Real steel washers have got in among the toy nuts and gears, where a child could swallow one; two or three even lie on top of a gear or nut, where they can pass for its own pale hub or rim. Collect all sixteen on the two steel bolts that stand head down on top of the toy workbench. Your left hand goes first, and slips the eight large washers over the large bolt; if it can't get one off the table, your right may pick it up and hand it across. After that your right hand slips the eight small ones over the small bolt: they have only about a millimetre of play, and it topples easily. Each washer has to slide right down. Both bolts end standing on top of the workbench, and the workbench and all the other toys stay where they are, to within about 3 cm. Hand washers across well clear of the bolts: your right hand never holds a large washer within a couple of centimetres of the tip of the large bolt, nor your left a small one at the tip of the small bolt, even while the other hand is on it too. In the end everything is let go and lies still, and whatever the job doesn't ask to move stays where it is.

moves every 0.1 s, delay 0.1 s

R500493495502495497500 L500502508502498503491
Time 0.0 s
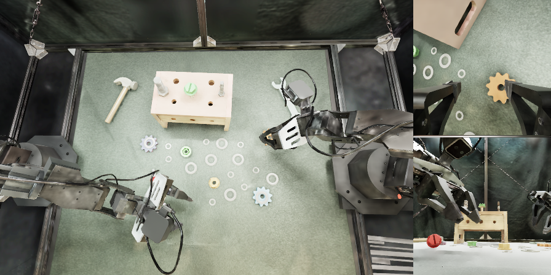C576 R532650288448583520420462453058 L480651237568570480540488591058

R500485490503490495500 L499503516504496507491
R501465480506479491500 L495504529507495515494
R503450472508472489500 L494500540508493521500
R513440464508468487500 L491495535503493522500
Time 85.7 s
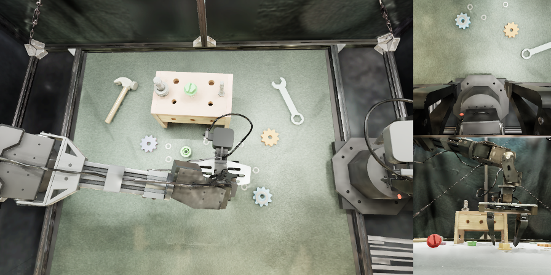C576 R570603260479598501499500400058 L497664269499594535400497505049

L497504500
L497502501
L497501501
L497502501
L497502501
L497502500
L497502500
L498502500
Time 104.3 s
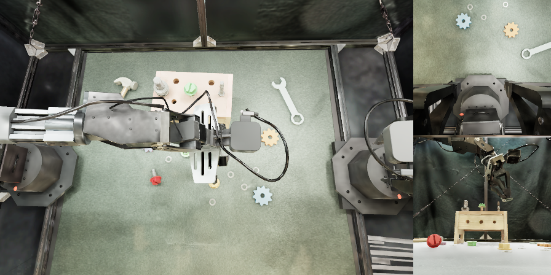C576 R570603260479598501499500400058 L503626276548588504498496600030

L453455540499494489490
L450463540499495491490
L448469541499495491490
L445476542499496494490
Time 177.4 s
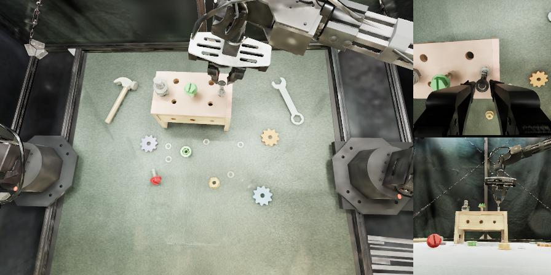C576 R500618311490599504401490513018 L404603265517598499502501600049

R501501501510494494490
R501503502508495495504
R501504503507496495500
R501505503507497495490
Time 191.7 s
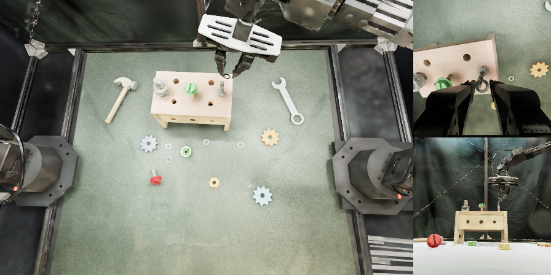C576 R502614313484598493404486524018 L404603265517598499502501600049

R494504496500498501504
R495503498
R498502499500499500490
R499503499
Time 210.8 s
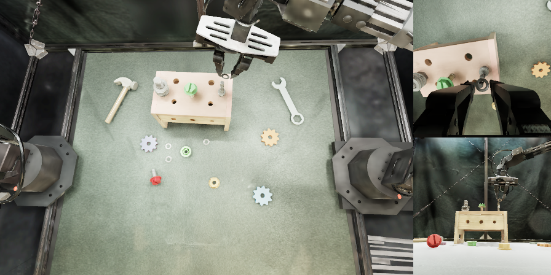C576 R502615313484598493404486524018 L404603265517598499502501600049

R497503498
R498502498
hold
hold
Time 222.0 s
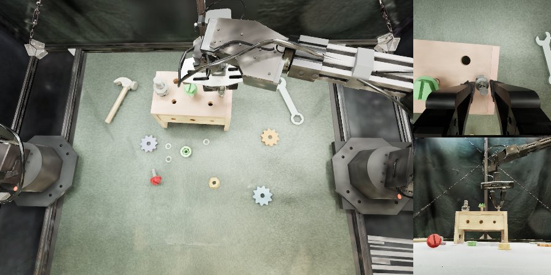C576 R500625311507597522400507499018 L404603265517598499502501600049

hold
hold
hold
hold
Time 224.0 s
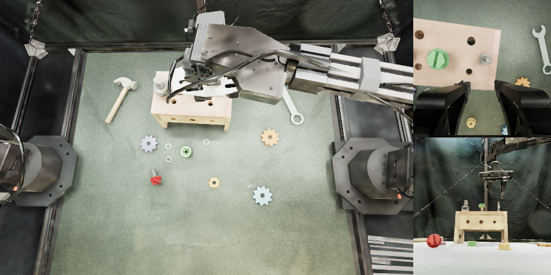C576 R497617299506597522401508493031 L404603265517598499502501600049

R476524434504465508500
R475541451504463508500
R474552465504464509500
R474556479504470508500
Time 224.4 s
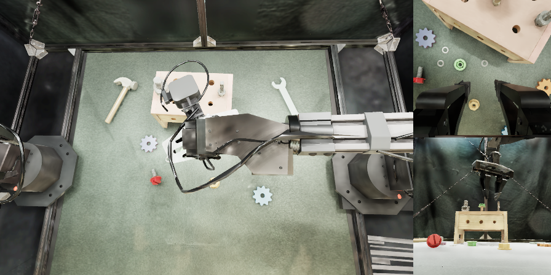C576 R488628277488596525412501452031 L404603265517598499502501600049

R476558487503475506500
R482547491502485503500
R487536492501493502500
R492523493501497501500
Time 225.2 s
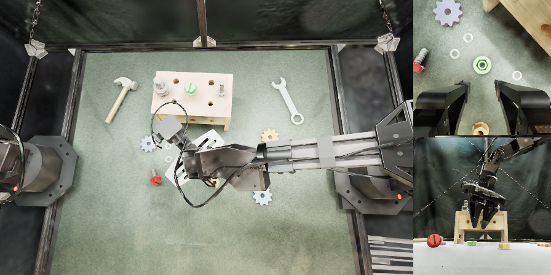C576 R479652272475594523429498430031 L404603265517598499502501600049

R499499497
R499500498
R499499497
R499499497
R500499498
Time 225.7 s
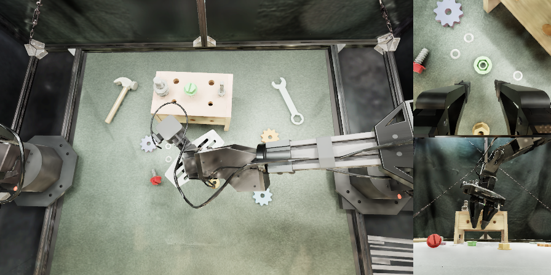C576 R478652272475594523429498430031 L404603265517598499502501600049

hold
hold
hold
R498494501
R496487502
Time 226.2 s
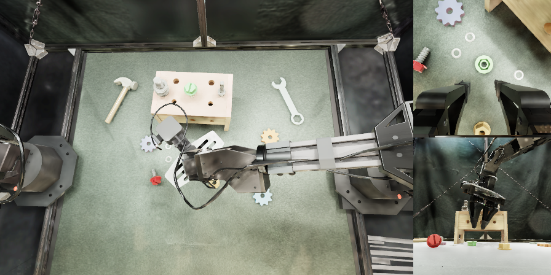C576 R479652271475594523429498430031 L404603265517598499502501600049

R480494504
R465503506
R458515507
R457520508
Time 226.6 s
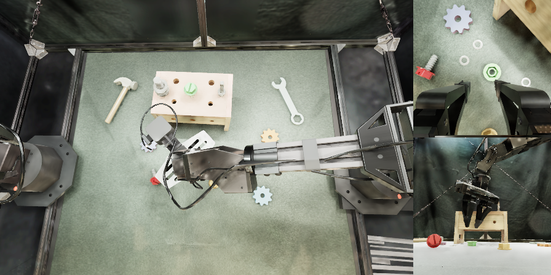C576 R472652271475594523429498429031 L404603265517598499502501600049

R467520509
R477518508
R487512506
R492509506
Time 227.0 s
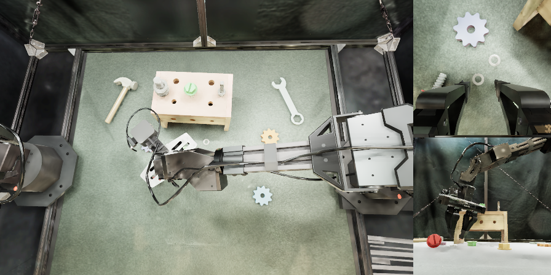C576 R462660272476594523429499429031 L404603265517598499502501600049

R494506506
R495505506
R496504506
R497503507
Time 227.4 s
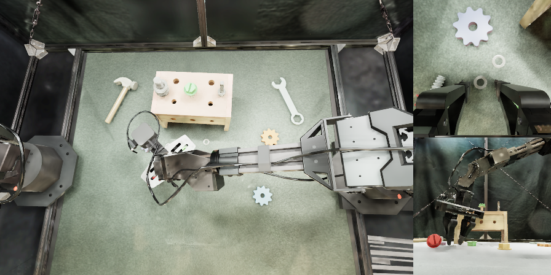C576 R461664272475594523430499429031 L404603265517598499502501600049

R497501507
R499503506
R499502506
R500502506
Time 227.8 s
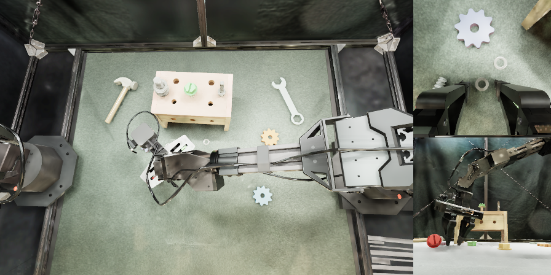C576 R460664272474594523430498429031 L404603265517598499502501600049

R500502506
R500502506
R500502506
R500502506
R500502506
R500502506
R500502506499501500479
R500502506499501500479
R501502506499501499488
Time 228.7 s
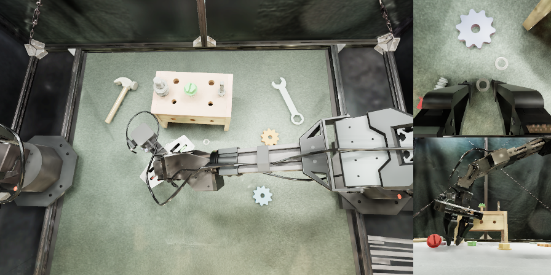C576 R460664272474594522430497429020 L404603265517598499502501600049

R501502506500501499493
R501502507500501499493
R501502507500501499493
R501502506
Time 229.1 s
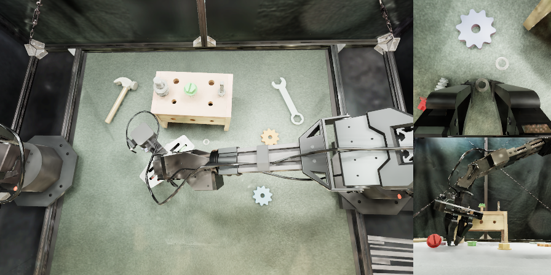C576 R460664272474594522429497429018 L404603265517598499502501600049

R501502506
R501502506
R501502506
R502502506
R502502506
R502497506
R502491506
R504478507
R505466507500502500490
R510443508496509502490
R516427508492515503504
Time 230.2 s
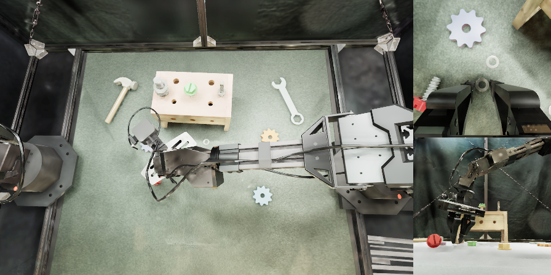C576 R463659274479595522427499432018 L404603265517598499502501600049

R523419509489523504500
R528418512487527503490
R530419511484530503490
R531420511483532503504
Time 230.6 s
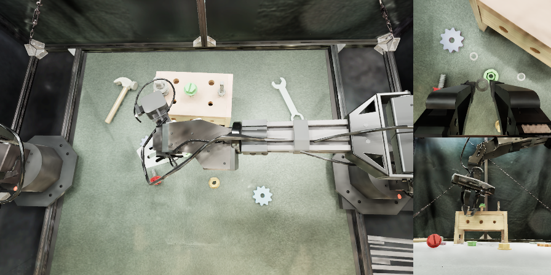C576 R473635277484598514409491460018 L404603265517598499502501600049

R534424515483533503500
R536427519484532503490
R538443533485529502490
R540457546486527502504
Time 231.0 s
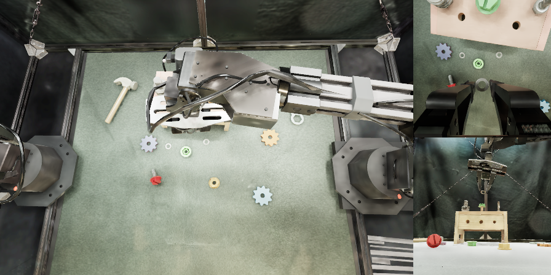C576 R483615283487599502401487497018 L404603265517598499502501600049

R539476557490521502500
R538489561493515502490
R532501551496507501490
R526507541498502501504
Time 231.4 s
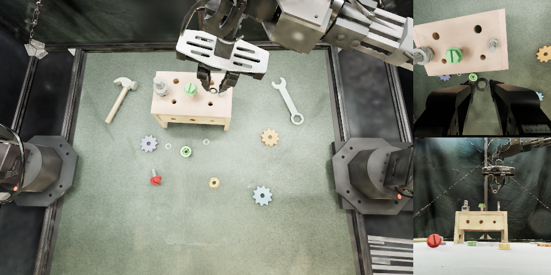C576 R496609304485599494404487523018 L404603265517598499502501600049

R517509525
R508510512500499502490
R503508503
R501505500500499502504
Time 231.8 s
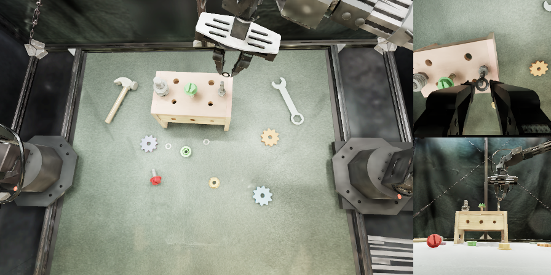C576 R502614314485599493404487525018 L404603265517598499502501600049

hold
R501497498500499501490
R501496499
R501495499500499501504
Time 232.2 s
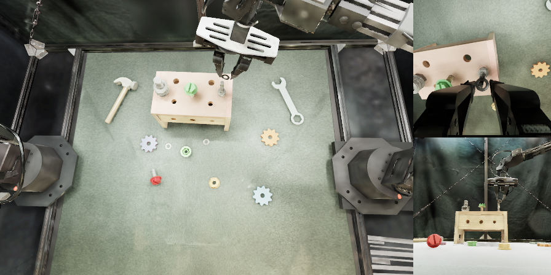C576 R502616313485599493404487525018 L404603265517598499502501600049

R501495499
R501495499500499501490
R500496499
R500497499500499501504
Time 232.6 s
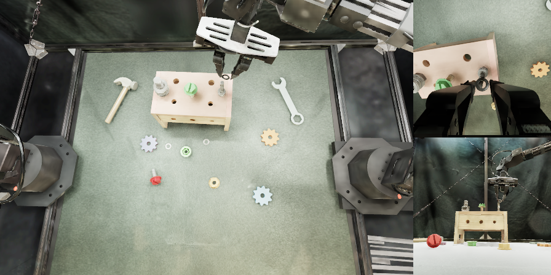C576 R502615313484599493404487524018 L404603265517598499502501600049

R500497499
R500499500500500500490
hold
R500500500500500500504
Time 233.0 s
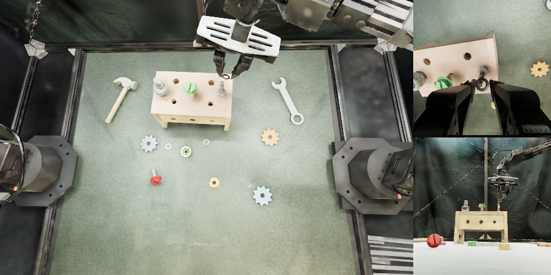C576 R502615313484598493404486524018 L404603265517598499502501600049

hold
R498501500501500500490
R497503499
R496504498500499500504
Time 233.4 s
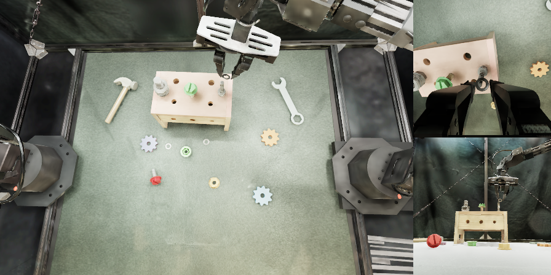C576 R502615313484598493404486524018 L404603265517598499502501600049

R496505498
R497504498500499500490
R497504498
R497504497500500499504
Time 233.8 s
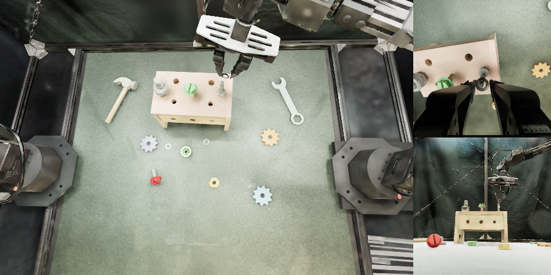C576 R502615314483598493404485524018 L404603265517598499502501600049

R498504497
R498504497499499499490
R498504497
R498503498499500500504
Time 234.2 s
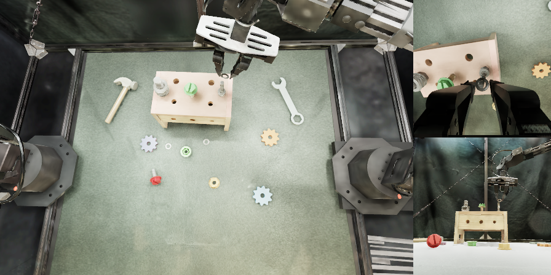C576 R501615313484598493404486524018 L404603265517598499502501600049

R498502498
R499502499500500500490
hold
R500502500500500500504
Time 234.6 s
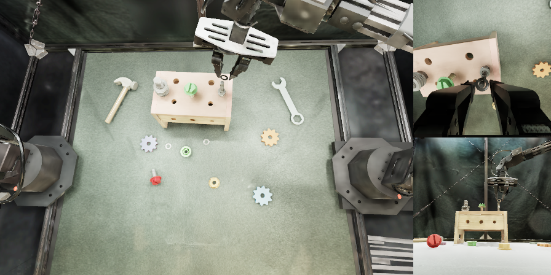C576 R501615313483598493404485523018 L404603265517598499502501600049

hold
R502501501500500499490
hold
R501500500500500500504
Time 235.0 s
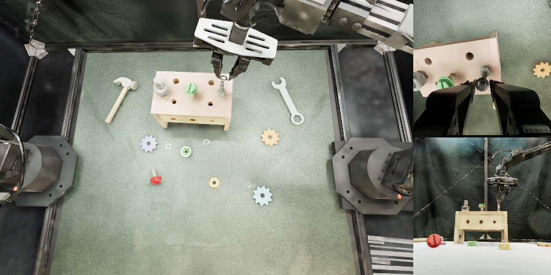C576 R501616313483598493404486523018 L404603265517598499502501600049

hold
R500500501500500500490
hold
R500499500500500500504
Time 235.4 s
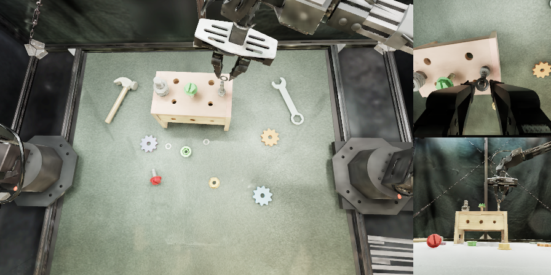C576 R501616313484598493404486523018 L404603265517598499502501600049

R499500500
R498502499500500500490
R498502498
R498502497500499500504
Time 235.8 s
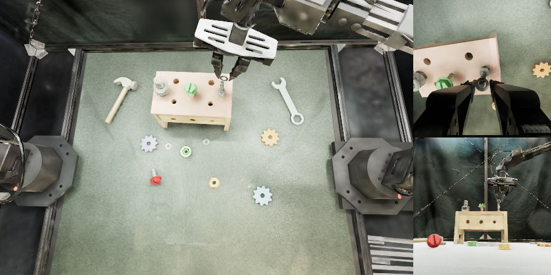C576 R501616313484598493404486523018 L404603265517598499502501600049

R497502496
R497502496500499499490
R498503496
R498502496500499499504
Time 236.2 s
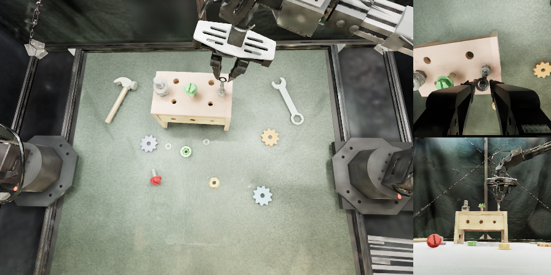C576 R500617312484599493403486522018 L404603265517598499502501600049

R498501497
R498501497501498499490
R498501498503497498490
R498501497505496498504
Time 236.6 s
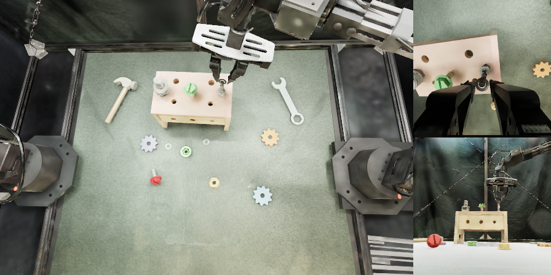C576 R500617311486599494403487521018 L404603265517598499502501600049

R498501498507495497500
R498501498509494496490
R499501499510494495490
R500501498511493495504
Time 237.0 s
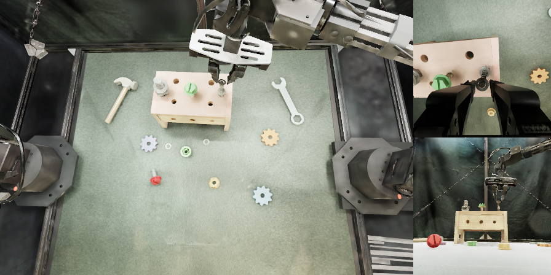C576 R500617311490599502402490514018 L404603265517598499502501600049

R500502499511493494500
R500503499510493494490
R501505500508495494490
R502507501507495494504
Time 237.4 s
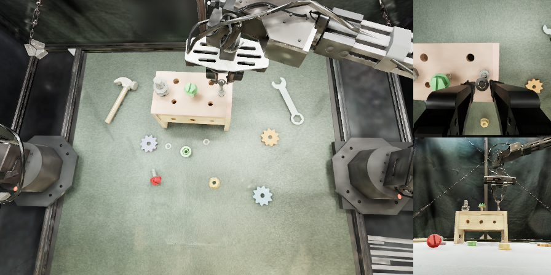C576 R500618311495599513400494506018 L404603265517598499502501600049

R502508502506496494500
R502508502506497494490
R501509501504497494490
R501509500503498495504
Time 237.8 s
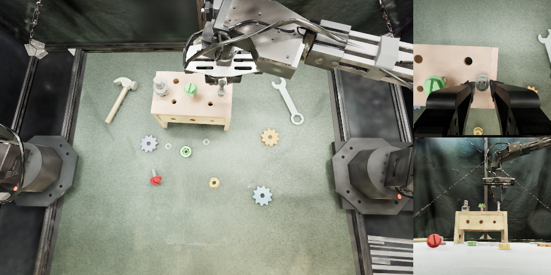C576 R500620312501598520400501502018 L404603265517598499502501600049

R501509500502499496500
R500506500501499498490
R500507499501499497490
R500508500501499497504
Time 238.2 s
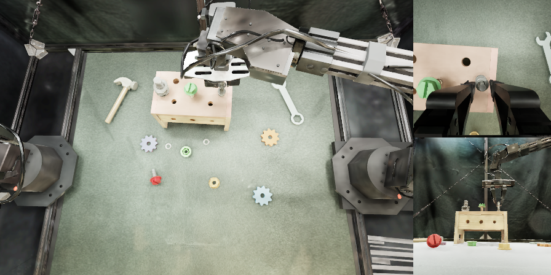C576 R500622312504598521400504501018 L404603265517598499502501600049

R501509499501498496500
R501506500501499497490
R501504500
R500502500501499499504
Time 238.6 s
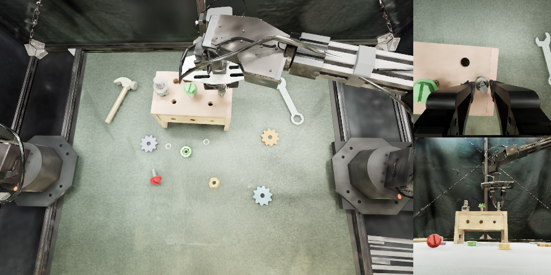C576 R500625312506598521400507500018 L404603265517598499502501600049

hold
R501501500501500499490
hold
R500500500500500500504
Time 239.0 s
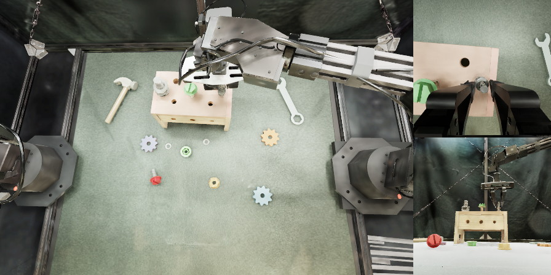C576 R500625312507597522400507499018 L404603265517598499502501600049

hold
R500500500500500500490
R501500500500500500514
R500500500500500500515
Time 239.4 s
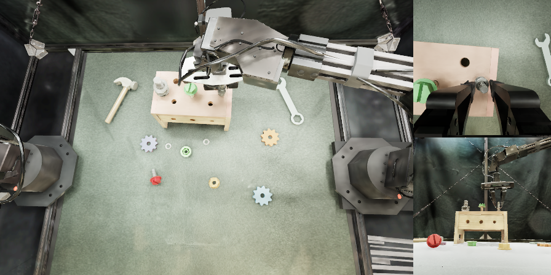C576 R500625312507597522400507499019 L404603265517598499502501600049

R500500500500500500511
hold
hold
hold
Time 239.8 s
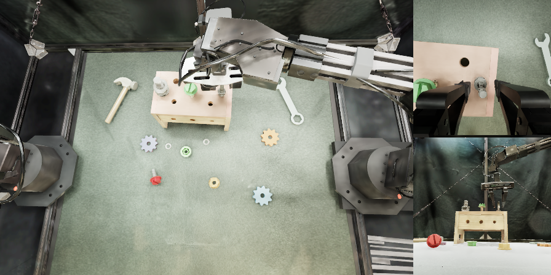C576 R500625312507597522400507499031 L404603265517598499502501600049

hold
R500491498
R499483496
R496471482
R493462469
R489473449505499503500
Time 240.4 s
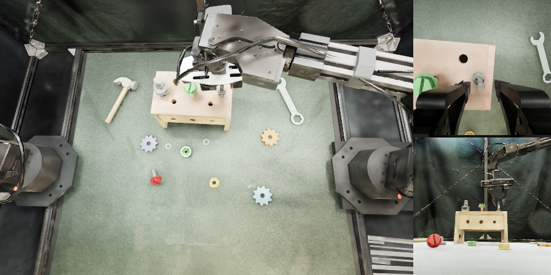C576 R500620307510597522400510500031 L404603265517598499502501600049

R488486436509499505500
R487509435513498506500
R488527439516498506500
R488546467517499506500
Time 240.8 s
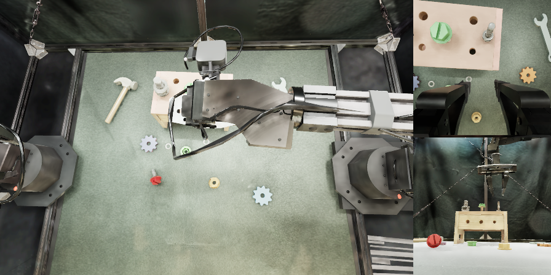C576 R496620288505594533400505501031 L404603265517598499502501600049

R487558490517498506500
R489562510514499503500
R490559518511499502500
R493545515507499501500
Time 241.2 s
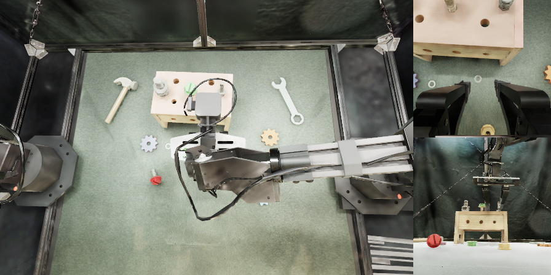C576 R491641284498586551400498500031 L404603265517598499502501600049

R496534512504500500500
R498522510
R499516508
R501509508
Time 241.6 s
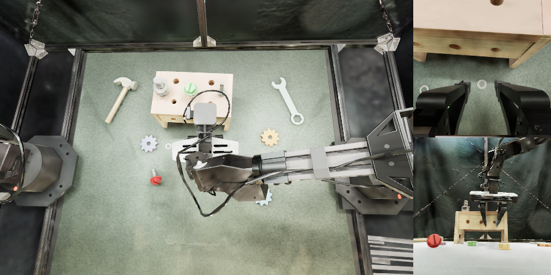C576 R489649285497585553400497498031 L404603265517598499502501600049

R502505507
R502502506
R503502506
R503502506
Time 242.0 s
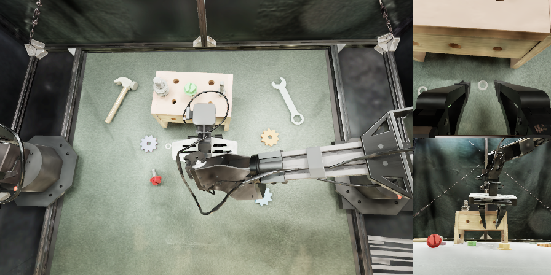C576 R489650286497584553400498498031 L404603265517598499502501600049

R502501504
R501501503
hold
hold
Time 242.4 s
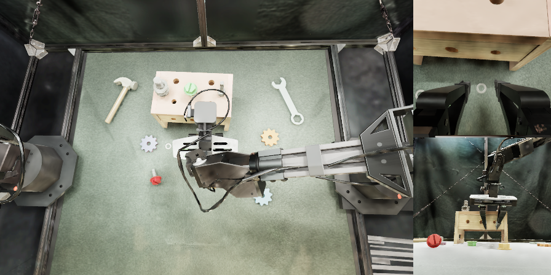C576 R489651287498584554400498499031 L404603265517598499502501600049

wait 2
R491502498
R483503496
R464504494
R450506491
R441507490
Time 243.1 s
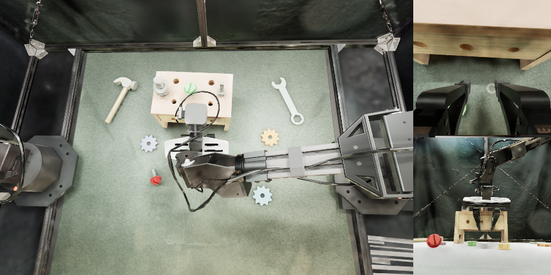C576 R482653287499584554400499500031 L404603265517598499502501600049

R437507488
R449508488
R463509489
R478508490499498502500
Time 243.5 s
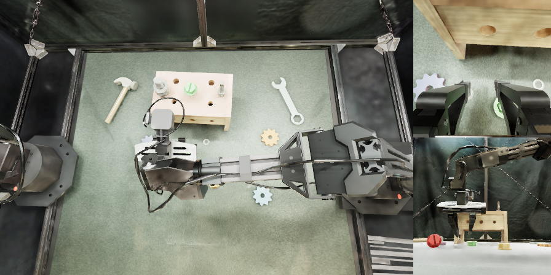C576 R464658286500584554400499501031 L404603265517598499502501600049

R487506492499498502500
R492504492499498502500
R494503493
R494501493
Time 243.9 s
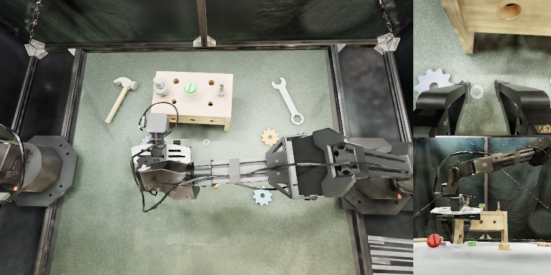C576 R461663286500584554400500501031 L404603265517598499502501600049

R495501493
R496501493
R496501493
R497501493
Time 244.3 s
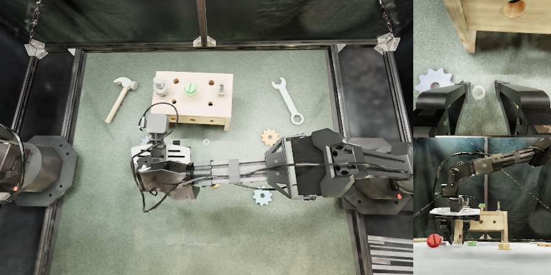C576 R461663286499584554400499501031 L404603265517598499502501600049

R497501493
R497501493
R497501493
R497501493
R497501493
R498501493
R498501493
R498498494
R499495496
R499495496
R499494496
R499495496
R499496496
R499497496
R499497496
R499499497
R499500496
R499501496
R499502496
R499501496
R499501496
R499501497
R500501497
R500501497
R500501497
R499500496
